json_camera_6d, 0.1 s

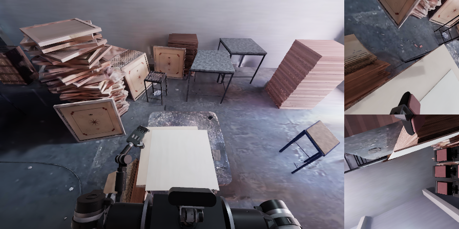R 343 658 1105, -64 -12 76, -25 -90 -35, 70, tips -30 89 163, -15 163 188, -21 186 164, -17 206 136. L -296 270 1363, 79 28 54, 34 54 -77, 117, tips -32 -93 162, 53 -218 212, 49 -245 187, 47 -262 153. Camera 1344, 1 -67 -74
{"right": {"position": [0.343, 0.658, 1.105], "rotation": [-0.724, 0.417, -0.550, -0.250, -0.901, -0.354], "gripper": 0.070, "thumb": [-0.030, 0.089, 0.163], "index": [-0.015, 0.163, 0.188], "middle": [-0.021, 0.186, 0.164], "ring": [-0.017, 0.206, 0.136]}, "left": {"position": [-0.296, 0.270, 1.363], "rotation": [0.507, -0.793, -0.339, 0.336, 0.544, -0.769], "gripper": 0.117, "thumb": [-0.032, -0.093, 0.162], "index": [0.053, -0.218, 0.212], "middle": [0.049, -0.245, 0.187], "ring": [0.047, -0.262, 0.153]}}

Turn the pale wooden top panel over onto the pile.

{"right": {"position": [0.343, 0.658, 1.105], "rotation": [-0.725, 0.417, -0.548, -0.250, -0.901, -0.354], "gripper": 0.070, "thumb": [-0.030, 0.089, 0.163], "index": [-0.015, 0.163, 0.188], "middle": [-0.021, 0.186, 0.164], "ring": [-0.017, 0.206, 0.136]}, "left": {"position": [-0.333, 0.266, 1.319], "rotation": [0.510, -0.791, -0.338, 0.343, 0.548, -0.763], "gripper": 0.117, "thumb": [-0.032, -0.093, 0.161], "index": [0.053, -0.218, 0.212], "middle": [0.050, -0.245, 0.187], "ring": [0.047, -0.262, 0.153]}}
